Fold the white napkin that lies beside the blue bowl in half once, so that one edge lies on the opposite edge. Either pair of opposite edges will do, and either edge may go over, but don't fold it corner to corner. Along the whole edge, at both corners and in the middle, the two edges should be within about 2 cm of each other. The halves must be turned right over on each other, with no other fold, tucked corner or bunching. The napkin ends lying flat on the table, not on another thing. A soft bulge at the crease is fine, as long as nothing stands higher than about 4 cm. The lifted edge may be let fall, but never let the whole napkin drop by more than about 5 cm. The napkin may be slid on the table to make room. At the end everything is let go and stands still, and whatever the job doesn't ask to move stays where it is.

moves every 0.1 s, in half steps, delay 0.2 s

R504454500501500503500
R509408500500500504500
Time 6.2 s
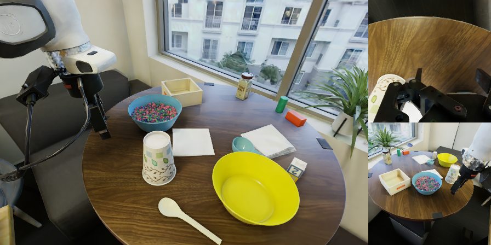C537 R446584348513599499458506590088e370480256

R527370501501500507500
R543346501501498510500
R571358504503498511500
R594378505502498513500
R604418506501498514500
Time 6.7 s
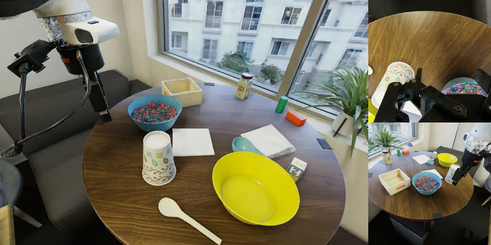C537 R450568348512599499458506591088e370480256

R608452513501498514500
R607474517499498513500
R578486517498498512500
R577490514499498511500
R583488512500498509500
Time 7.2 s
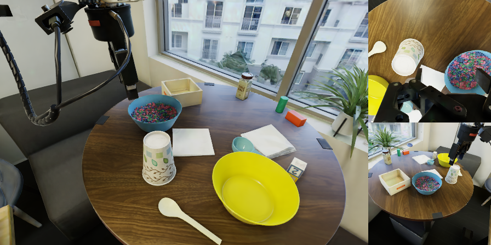C537 R469554348507600500458503591088e380480261

R589486509500496509500
R576486504498496508500
R570490506499498506500
R563492506499498506500
R557492505
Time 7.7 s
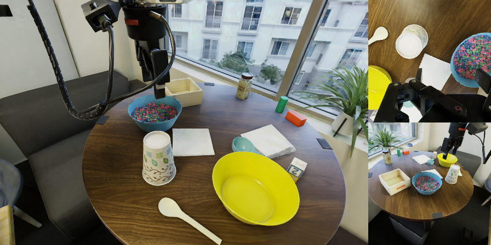C537 R480554349503600501458501591088e390481266

R550492501
R544492500
R538492498
R533490498
R531490497
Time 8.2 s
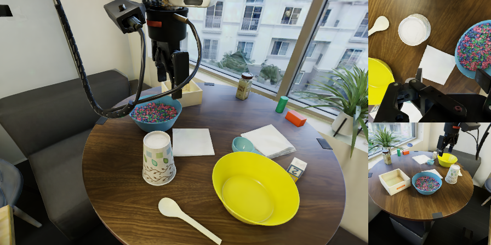C537 R489554350501600501458500591088e397483270

R530490496496496502500
R531492494
R526492494
R522492494
R515492495
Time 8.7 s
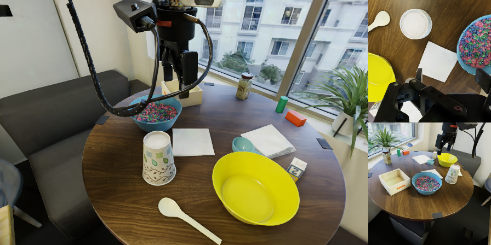C537 R492554350500600501458499591088e400485271

R513492494
R511490493
R509492492
R508492493
R506496497
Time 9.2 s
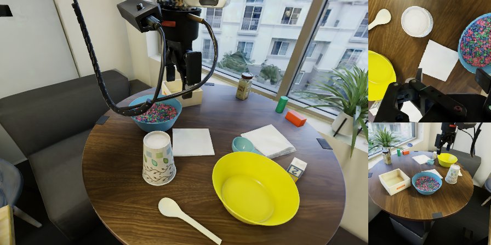C537 R494554350500600500457500590088e402485272

hold
hold
hold
hold
hold
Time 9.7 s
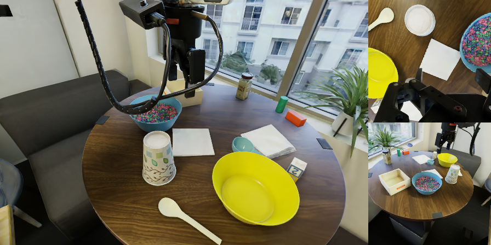C537 R495553350500600500457500590088e403485272

hold
R521516491500508500488
R542534483500516500488
R553544480500520500490
R558562482503526499487
R557576489504530498488
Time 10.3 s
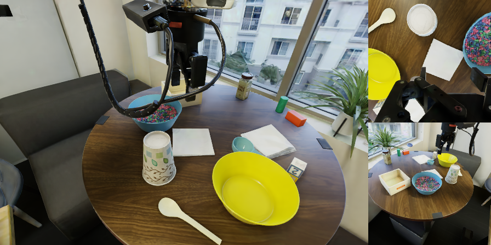C537 R497555348499600499459501591076e404486273

R546572496502528497488
R533582498502528497485
R524588498502528497488
R518580496502528497490
R512586495502528497488
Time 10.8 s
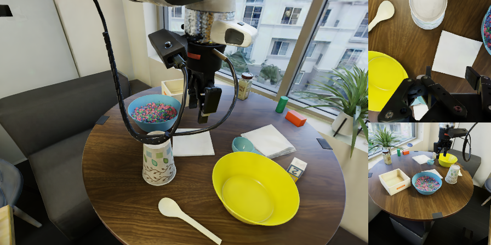C537 R506568345498600499472500596057e410489275

R507584495502528497488
R505580496502528497488
R502558497500522496500
R501548498500516496494
R501540498501514494494
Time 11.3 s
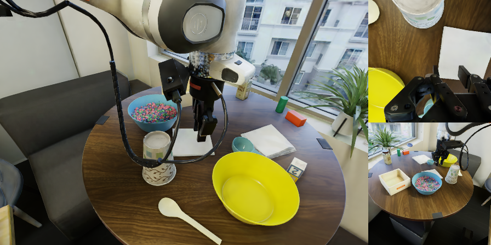C537 R508583344498600499486500599040e414491276

R498538499503512495495
R498538499503510495500
R498534499502510497500
R499530497502510497500
R499526497502510497500
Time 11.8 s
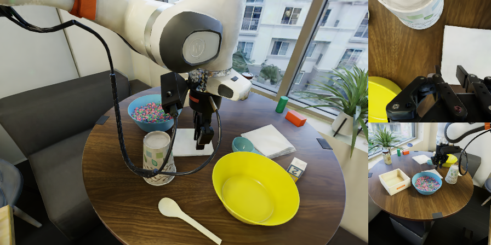C537 R508590344498600499490501600033e415492277

R498524499500510496500
R498524499500510496500
R500520500501508494500
R499516502503506495500
R497510501503506495500
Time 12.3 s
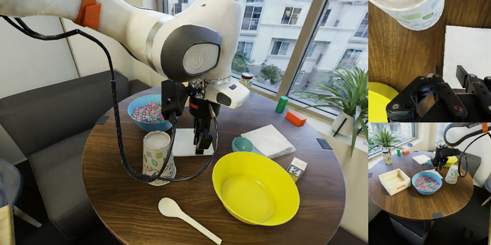C537 R509594344498600499493501600033e416493277

R498508499502506497500
R498506499502506497500
R498506499502506497500
R496504500502506497500
R494502499
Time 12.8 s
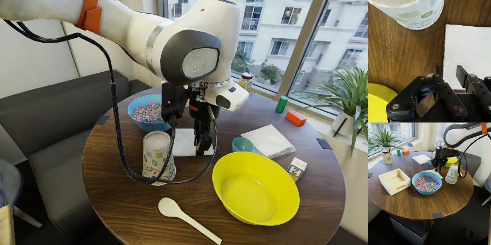C537 R509595344499600500493500600033e417493277

R494498499
R494494499
R494492499
R497494498
R498496499
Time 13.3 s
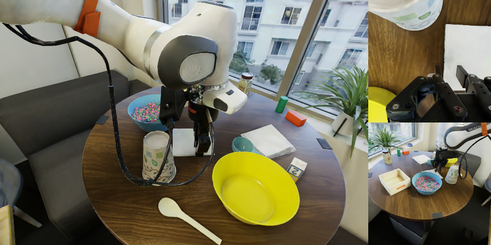C537 R509596344500600500496500600033e416493277

hold
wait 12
R502508504
R504514505
R506516506
R506518506
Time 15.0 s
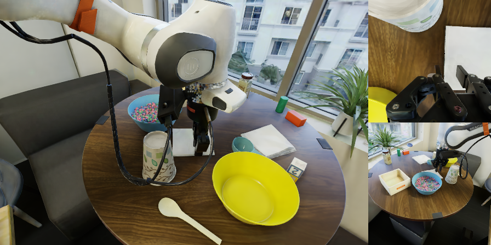C537 R508596344500600500496500600033e415492277

R506518506
R506514506
R506516506
R505516503
R505516503
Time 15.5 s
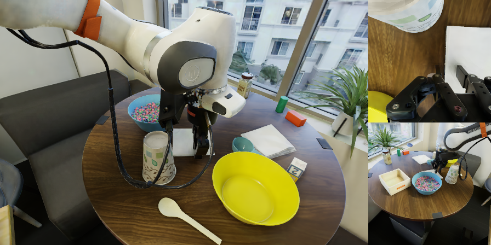C537 R508599344499600500496500600033e417493278

R503520502
R503526502
R502528501
R500500500
hold
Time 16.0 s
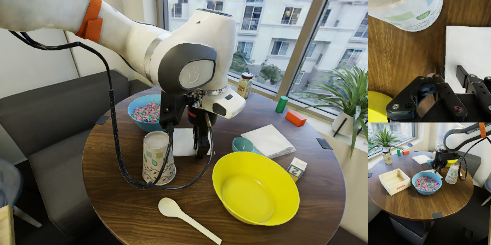C537 R509599345500600500496500600033e417493278

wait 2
R500500500500500500467
R500500500500500500467
R500500500500500500469
R499502497500500500479
R499504497500500500488
R499504497500500500492
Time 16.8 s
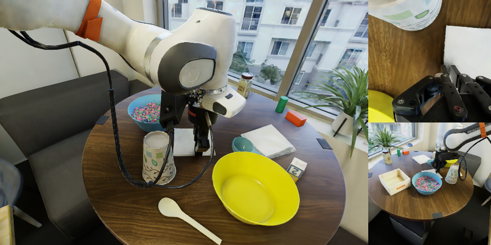C537 R509599345500600501496499600011e417493278

R499502497500500500492
R499502497500500500492
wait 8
R500476496
R499450493497500501492
R501418503
R503390515
R510384543
R513390570
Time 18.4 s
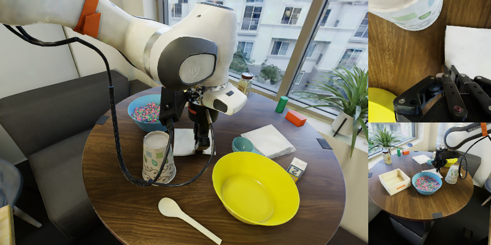C537 R509595344500600500496500600009e416493278

R518426590
R523462605
R523488585
R524516580
R521530576
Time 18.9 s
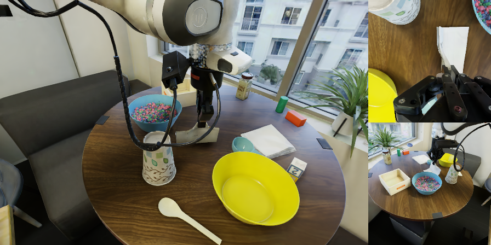C537 R510580355500600501495499600009e417494280

R516536573
R512534569
R512522553
R514516545
R515508538
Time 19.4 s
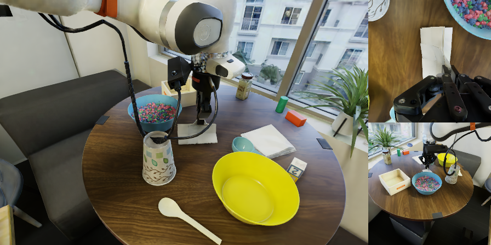C537 R511588367498600501495499600009e423501288

R514506536
R513502530
R512502528
R509504524
R509508524
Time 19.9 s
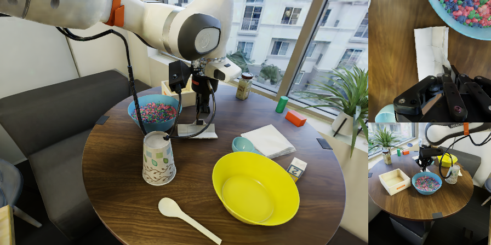C537 R511592372498600501495499600009e425505291

R509512526
R508516527
R507516525
R504516521
R504516518
